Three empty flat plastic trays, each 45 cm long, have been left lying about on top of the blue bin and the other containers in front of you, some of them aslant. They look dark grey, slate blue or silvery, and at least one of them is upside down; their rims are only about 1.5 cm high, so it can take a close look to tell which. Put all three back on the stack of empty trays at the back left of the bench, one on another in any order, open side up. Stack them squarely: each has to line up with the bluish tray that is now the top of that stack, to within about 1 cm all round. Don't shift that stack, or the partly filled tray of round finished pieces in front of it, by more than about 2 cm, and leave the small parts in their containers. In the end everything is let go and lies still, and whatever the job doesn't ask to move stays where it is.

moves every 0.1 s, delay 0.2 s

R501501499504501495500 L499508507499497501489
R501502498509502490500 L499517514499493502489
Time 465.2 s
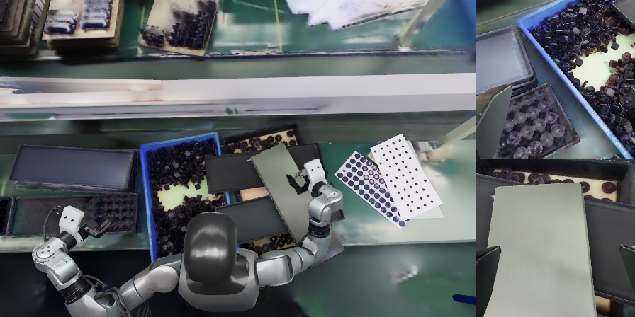C569 R552738328461560570590508543082e559731265 L401714292537557573590499456082e412704227

R503499498516503480494 L498531527497487502471
R504495498520504472494 L499540536495484501476
R504493498521503467493 L499544543493482500465
R503491499520501464495 L499545544492483499476
R501492498518499463493 L499540540492485500487
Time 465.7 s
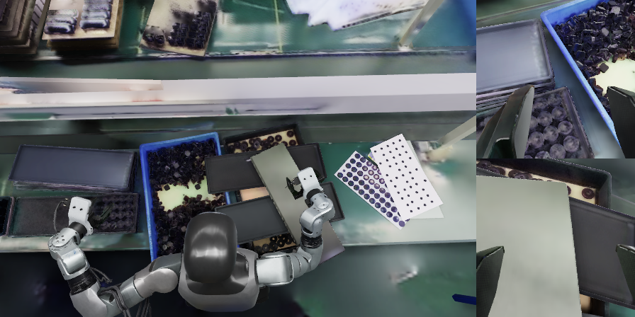C569 R553741327477554581590481538076e554737257 L398724303521559578596501473045e410708231

R500492497516498462495 L498535535492487500500
R499492494514497462494 L498525525493491501500
R499492491514496462495 L499518517494494501500
R499492483512495463493 L500509509497497501500
R499491477511494463495 L501503504
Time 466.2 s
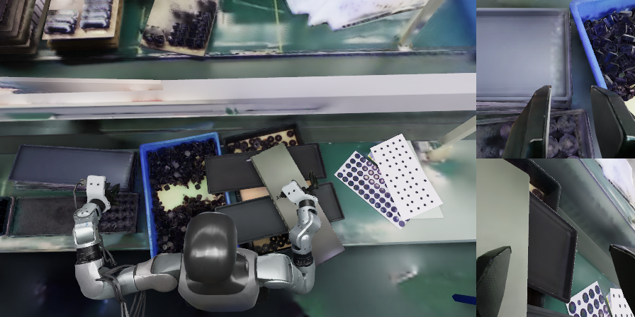C569 R556740324503537593565429527067e550740240 L397738319506567574600500492027e407710243

R502489463509494464493 L502498502
R503488451508492465495 L502496503
R506485441507492472494 L502496503
R505485438505492478495 L502496502
R506487435503493485493 L502497502
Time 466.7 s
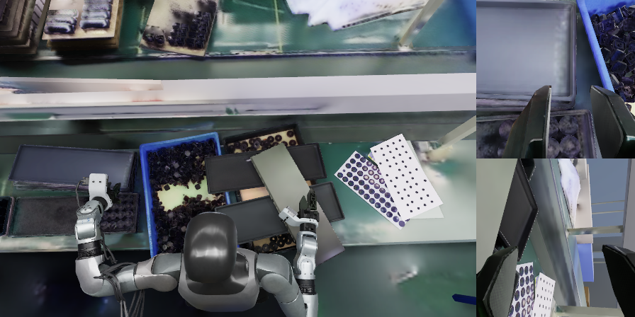C569 R560739308512521597517403519057e546728217 L397741320504569572600500494027e407709245

R506490434501494489495 L501497502
R506495433499494494500 L500498501
R506499431498495496500
R505506429497496498500
R504511427495497500500
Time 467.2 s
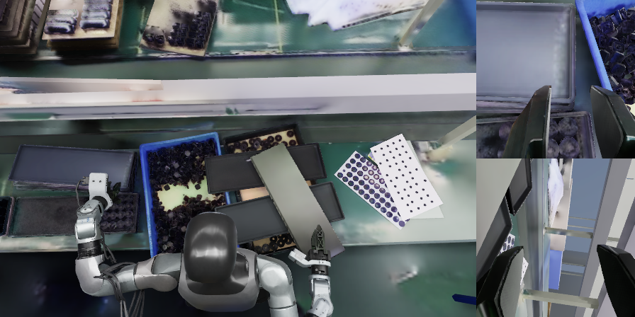C569 R565735278506516598495402517050e536705203 L397740320504569573600500494027e407709245

R501520428493497502500
R498527428491497503500
R493534442490497505500
R489538454489496506500
R490531473491498505500
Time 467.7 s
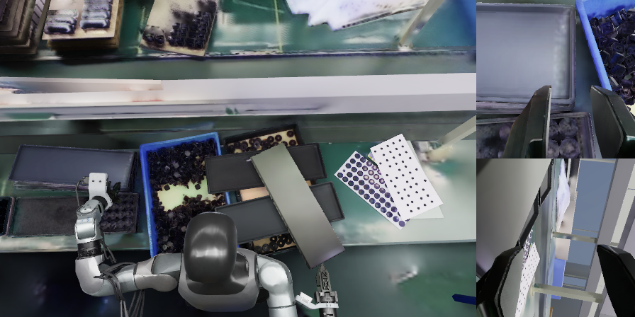C569 R565743251498521598494402521050e535702202 L397740320504568573600500494027e407709245

R493525484492499503500
R496512491495500502500
R499505492496501501500
R501501492497502500500
R501500493497502500500
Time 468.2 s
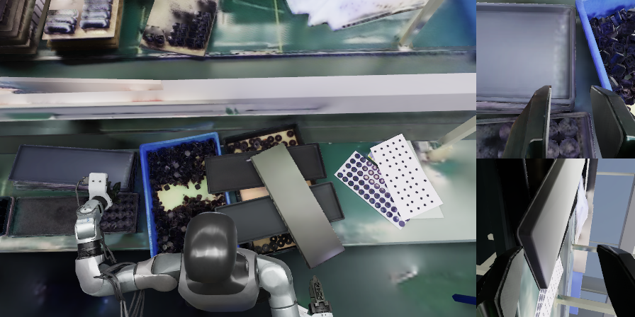C569 R562754244490527596498404527050e537706203 L397740320504568573600500494027e407709245

R501500493497502500500
R501499493497502500500
R501500494498502500500
R501500496
R501500497
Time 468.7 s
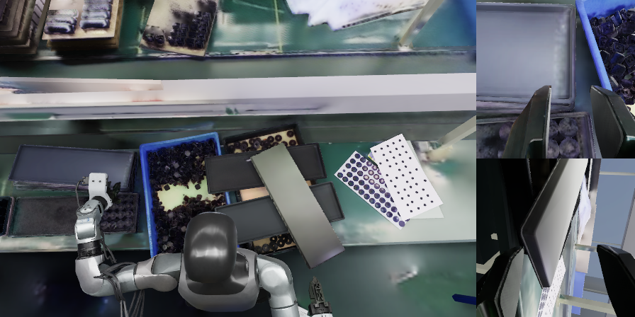C569 R562754243491529595498404529050e537706203 L397740320504568573600500494027e407709245

hold
hold
hold
hold
R500506507
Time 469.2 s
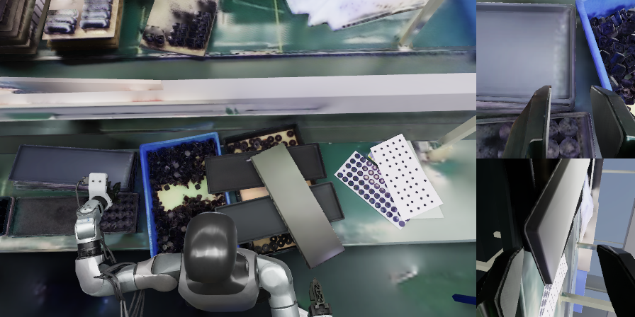C569 R562754242492530595499405530050e537706203 L397740320504568573600500494027e407709245

R501513514
R501519522
R501522525501500501500
R500518529
R500514531
R499508529
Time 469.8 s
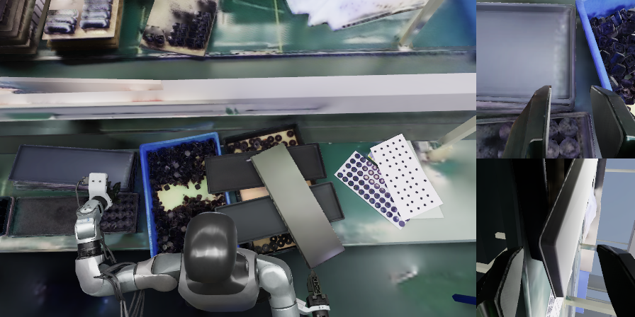C569 R562761249492530595499405530050e538711204 L397740320504568573600500494027e407709245

R499506527
R499503520
R499502515
R499500509501499500460
R499499507501499500460
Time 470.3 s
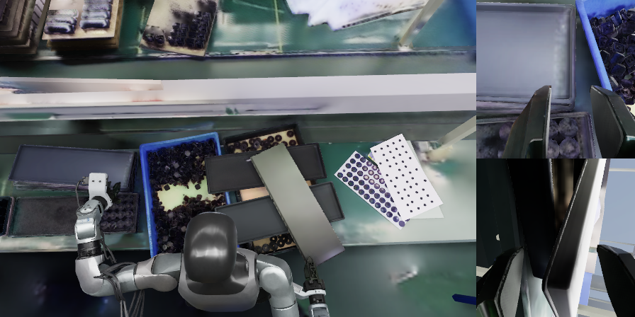C569 R561766258492531595499405531050e538715205 L397740320504568573600500494027e407709245

R500498505502499500465
R500501503500499500472
R500502503499499500472
R499503503499499500473
R499502503
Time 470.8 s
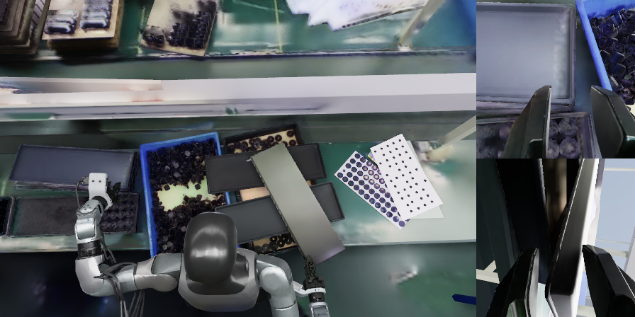C569 R561764260492528596500404528028e538716206 L397740320504568573600500494027e407709245

R499502502
R499495500504499500490
R499487499510500501490
R500477499516500501490
R499473498519500500475
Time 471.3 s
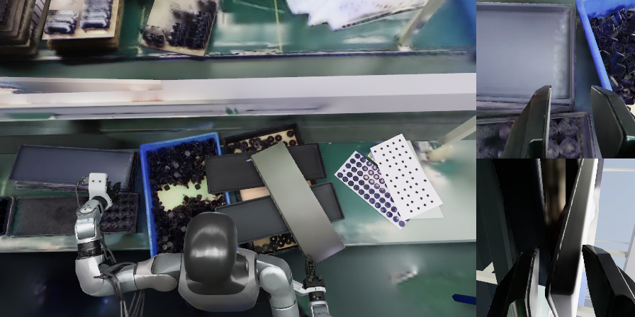C569 R562764261492526596500404526027e538716206 L397740320504568573600500494027e407709245

R499473498519500500478
R499476497517500500481
R499485497511501500484
R500487499509501500484
R501491500506501500484
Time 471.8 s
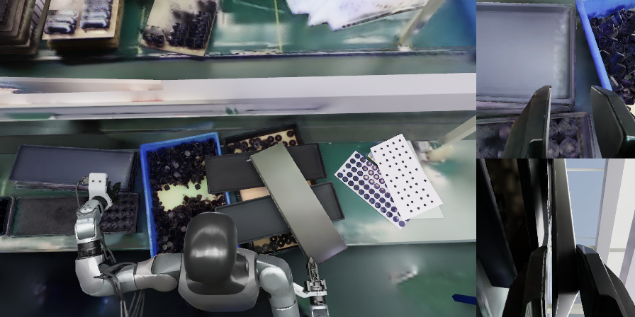C569 R561756260492506599501400506017e538716206 L397740320504568573600500494027e407709245

R500492500505500500490
R500492500505500500490
R500492500505500500490
R500494500504500500490
R500497500
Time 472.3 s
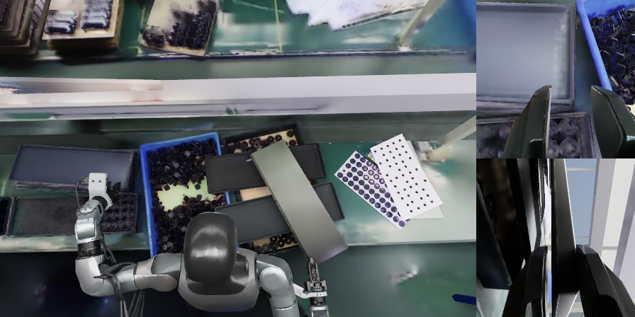C569 R561754260492502600501400502017e538716206 L397740320504568573600500494027e407709245

R500498500
hold
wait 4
R501495504
R501490508
R504481518
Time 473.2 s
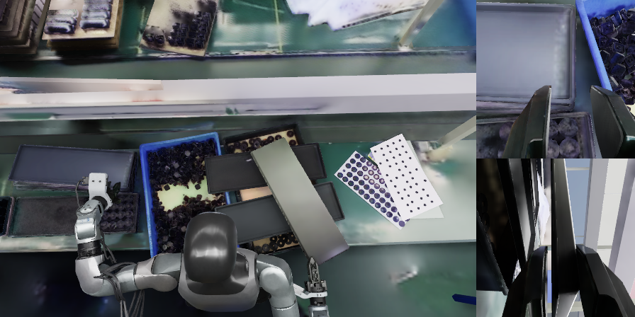C569 R561753260492499600502400499017e538716206 L397740320504568573600500494027e407709245

R506475526
R505472532
R505472533
R505472534
R504472535
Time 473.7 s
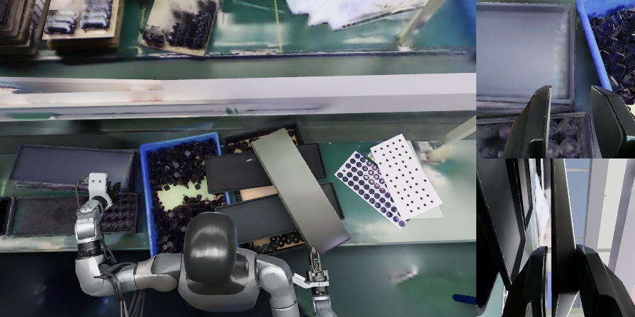C569 R562746269491501600501400501017e539714205 L397740320504568573600500494027e407709245

R504471537
R503471539
R501470542
R500470545502502501490
R498471544500501506490
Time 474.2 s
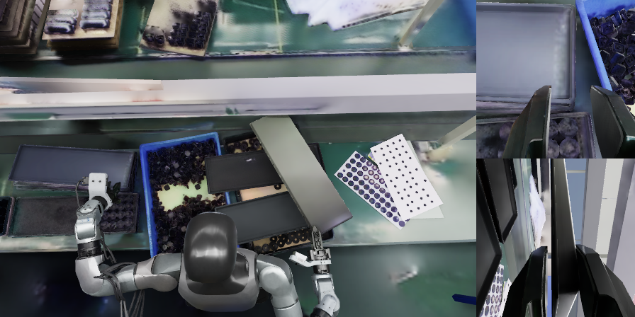C569 R562736285491502600501400502017e542712206 L397740320504568573600500494027e407709245

R497474542497500510490
R495477541494500515490
R494478542493500518490
R492480541491500522490
R489483540489500525490
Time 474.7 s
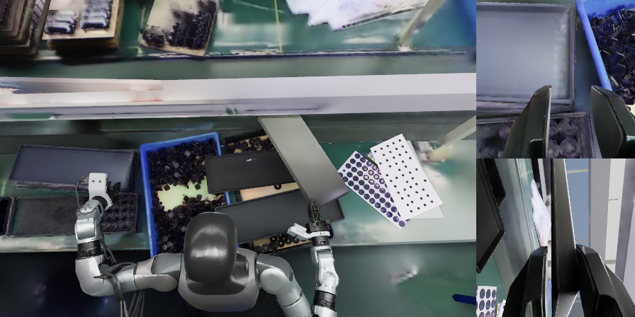C569 R559726304490507599512401508017e552714214 L397740320504568573600500494027e407709245

R488487536488500528490
R488491533487501530490
R487494529487500530490
R487496526487500530490
R486498523487499531490 L509497503501503499500
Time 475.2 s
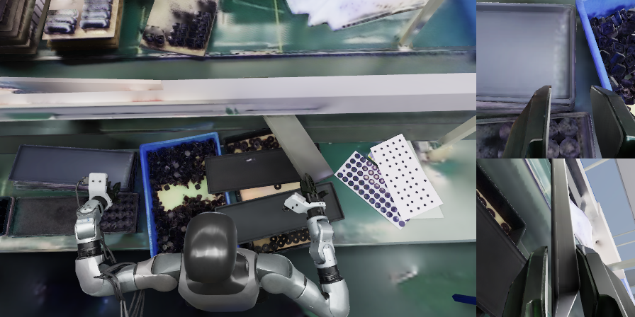C569 R553721321484521596548416526017e564715230 L397740320504568573600500494027e407709245

R487501522487499531490 L518494506503505498500
R485501520487498532490 L536489509506512495500
R483501520488497533490 L549487511508518494500
R482500519488496534490 L555487509509522492500
R481500519488495535490 L558487508510524491500
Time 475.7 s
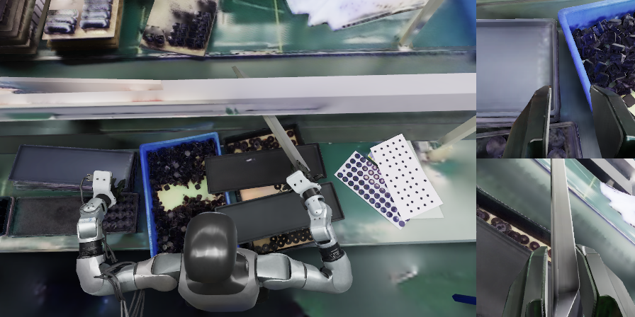C569 R545722331470531590579454542017e568717246 L404737323512564576599498486027e407710246

R481500517488494535490 L558487506512524489504
R479500516488494536490 L558488505514524488500
R478498516488493535490 L558489503515523488505
R477497515489492535490 L558491502516522489500
R476497515488492534490 L559494501516519492500
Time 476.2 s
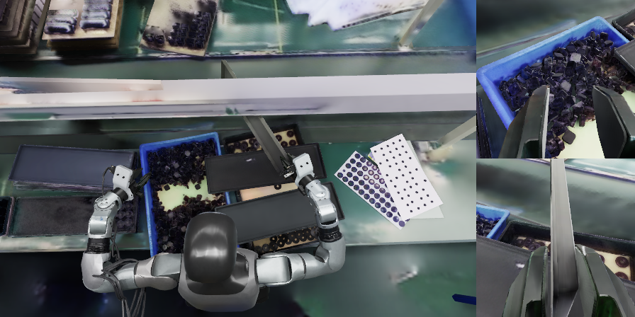C569 R537725338450531581586509549017e566721259 L428730328546544577587491452030e407712248

R474497514488492535490 L559496501515517494500
R472496514487492534490 L559500501510514499500
R471496513487491534490 L558503502505512504500
R468497513486491534490 L553507502498509509500
R466498513485492534490 L547512502492507512500
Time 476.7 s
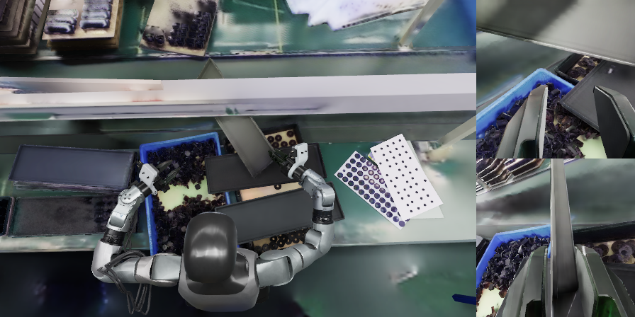C569 R526730344432522570566561544017e560725271 L453725332569521570571499430032e409719255

R462499513483493532490 L539516502488505514500
R461500514482494531490 L534518501486505515500
R454505514481495530490 L531521502483505517500
R449508515480496529490 L528521504482504518500
R450508513486497521490 L524522505482504518500
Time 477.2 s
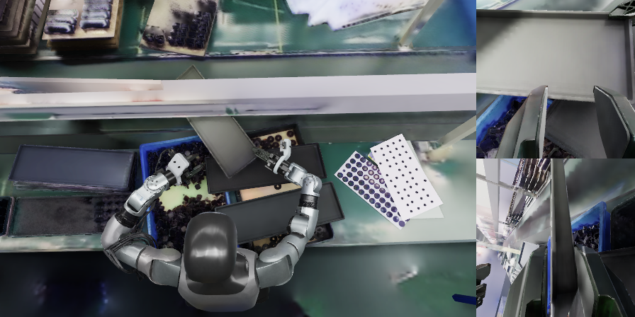C569 R511737348421512560528594519017e549729281 L473724336571537560563505422032e414717273

R455505512493498515490 L519523505484503518500
R466499510501499508490 L512520505487502515500
R474494508505499504490 L506516504491502512500
R484486507507499502490 L501509503495501507500
R489480506507499503490 L501503501499501504500
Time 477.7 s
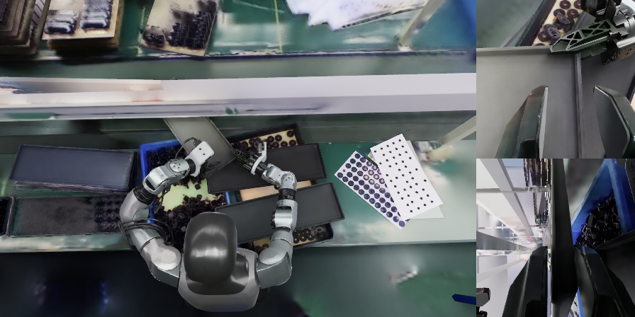C569 R493748350418509557507600495017e538731286 L484730338564563544557500418032e425712290

R492478506507499503490
R492478505507498503490 L503497500
R493477505507498503490 L503497500
R493477505507498503490 L503497500
R495483503505499503490 L502497500
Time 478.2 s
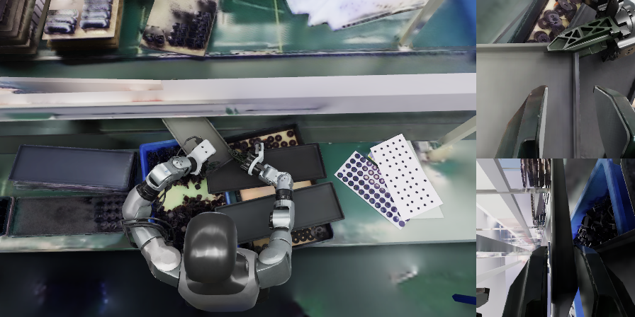C569 R491749350418508557507600496017e536732286 L483733339561567542557499418032e427711291

R497488502503499502490 L501498500
R498492502
R499495501
hold
hold
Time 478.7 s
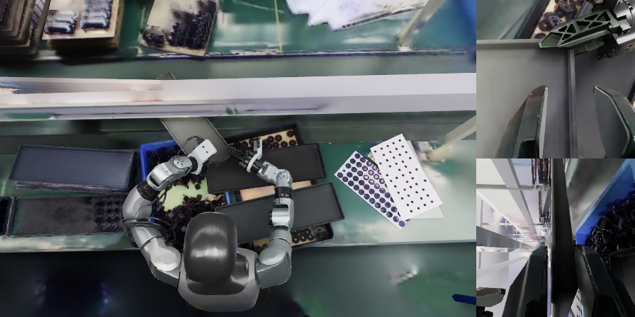C569 R489744351417504556505600501017e536731287 L484732339561567542557500418032e427711292

hold
hold
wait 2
L505506501499499499500
L510512503498499498500
L515518505497498497500
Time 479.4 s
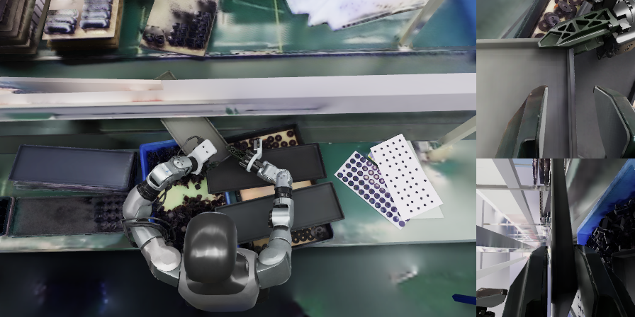C569 R489744351417504556505600501017e536731287 L484732339561567542556500417032e428711292

L515521508497497497500
L510522507498498498500
L504522506
L500519504
L501516502
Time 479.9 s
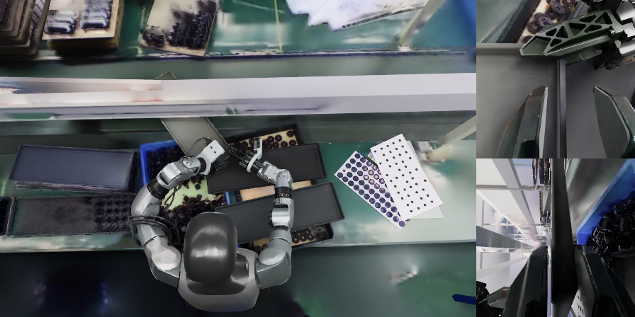C569 R489744351417504556505600501017e536731287 L490740341563566541557495418032e432716293

L501511501
L501508500
L500505500499499500468
L500504500499499500468
L500504499499500500482
